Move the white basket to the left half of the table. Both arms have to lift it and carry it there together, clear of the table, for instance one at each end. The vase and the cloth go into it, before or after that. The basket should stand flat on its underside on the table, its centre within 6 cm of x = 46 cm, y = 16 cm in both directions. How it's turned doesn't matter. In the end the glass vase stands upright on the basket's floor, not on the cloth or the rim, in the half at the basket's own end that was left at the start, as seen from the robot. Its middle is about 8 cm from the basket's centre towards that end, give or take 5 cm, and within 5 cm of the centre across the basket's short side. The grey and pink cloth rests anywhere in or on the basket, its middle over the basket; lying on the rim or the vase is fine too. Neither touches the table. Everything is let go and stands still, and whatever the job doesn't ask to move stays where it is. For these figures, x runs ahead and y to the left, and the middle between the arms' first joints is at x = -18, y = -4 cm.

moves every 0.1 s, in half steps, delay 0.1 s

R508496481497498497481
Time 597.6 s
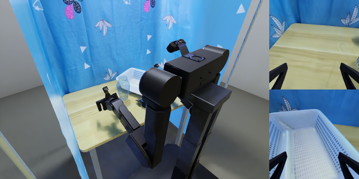C534 R534647523439536571576499565099e618660441 L450650449442538572577498564099e516659352

R512492458491496495481
R520484436491496495491
R523478427490494497500
R521476423488494495500
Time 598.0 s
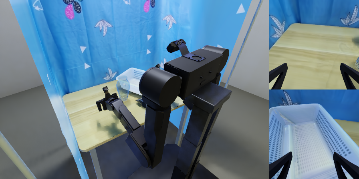C534 R538647516441544568575499566080e621660438 L450650449442538572577498564099e516659352

R516472422488494498500
R516472422490492499500
R519476422490492497500
R510480445493494499500
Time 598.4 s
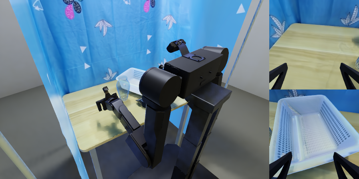C534 R544645502442553562573501568080e625659430 L450650449442538572577498564099e516659352

R498486443493494499500
R496500428487492494500
R494504414485490493500
R494498442493492496500e510496482
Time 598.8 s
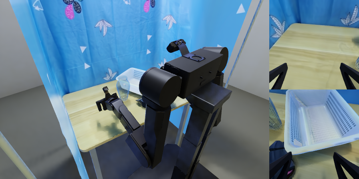C534 R546645490442561555571503571080e626658425 L450650449442538572577498564099e516659352

R476508454494490498500e504498495
R465526452495486493500
R457540445491484492500
R470538458490490494500
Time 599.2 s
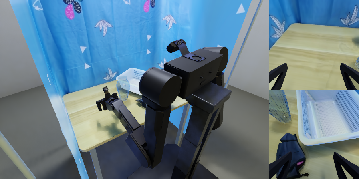C534 R542646481441564549566504575080e626658421 L450650449442538572577498564099e516659352

R467536464490492494500
R465536467494492492500e491504511
R459538465492490494500e491504516
R465534470495488493500
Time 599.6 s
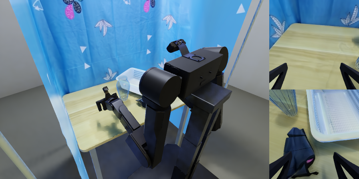C534 R537652476442568544564505577080e625658420 L450650449442538572577498564099e516659352

R476526485497492495500
R483518489498494496500
R483514489498494499500
R482512490e499502523
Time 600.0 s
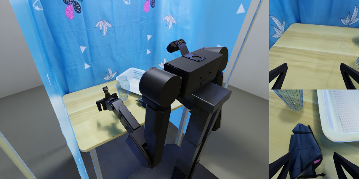C534 R533657472442571539560506580080e624658421 L450650449442538572577498564099e516659352

R482516487498494496500e499504526
R483516489500492494500
R487516491498496496500
R487516491498496496500
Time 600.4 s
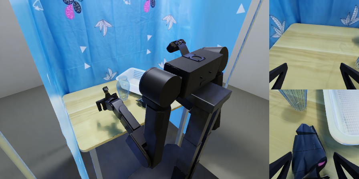C534 R531658470441572537559506581080e623659423 L450650449442538572577498564099e516659352

R488510492e499502520
R491506495e499502520
R494504498503494497500
R497506497
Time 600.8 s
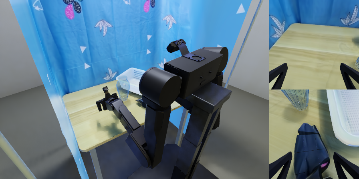C534 R529659469441572536558507581080e623659424 L450650449442538572577498564099e516659352

R497506497
R496506499
R497504500
hold
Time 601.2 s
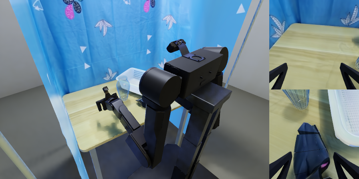C534 R529660469442573536558506581080e623659425 L450650449442538572577498564099e516659352

hold
hold
hold
R492512504501500493480
R482522509499500486480
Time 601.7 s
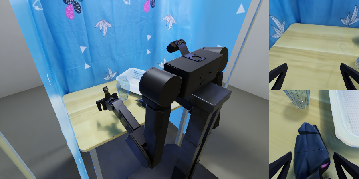C534 R529660469443573536557505582075e623659426 L450650449442538572577498564099e516659352

R476526506498500487490
R476524503498500493500
R484526491
R488524492e498500506
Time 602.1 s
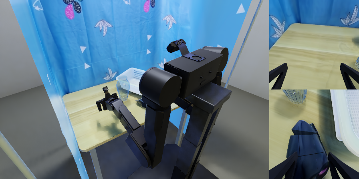C534 R527665471449578536557499582059e619660429 L450650449442538572577498564099e516659352

R494524492e502500507
R496528492
R504526495497500495500
R504530495497500495500
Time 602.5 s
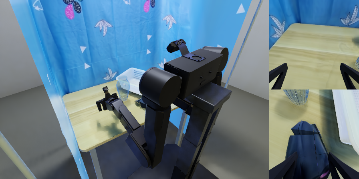C534 R525667471447576537557500582059e619660429 L450650449442538572577498564099e516659352

R504532495497500495500
R507538495495500493500
R510540495495500493500
R511544493494500492500
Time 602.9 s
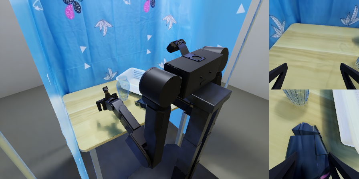C534 R524668472446575538557500582059e619660430 L450650449442538572577498564099e516659352

R514546493494502492500e516498509
R515546492495502490500e515498507
R516544493495498488500
R515542492492500488500
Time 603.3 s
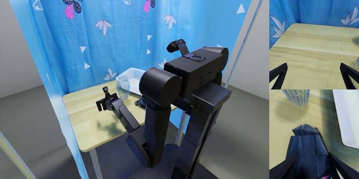C534 R523668471445574538557501582059e620660431 L450650449442538572577498564099e516659352

R515542492493500489500
R515540492495500488500
R515540492495500488500
R515540492493500489500
R516540493493500489500
R516540493493500489500
R515538492493500489460
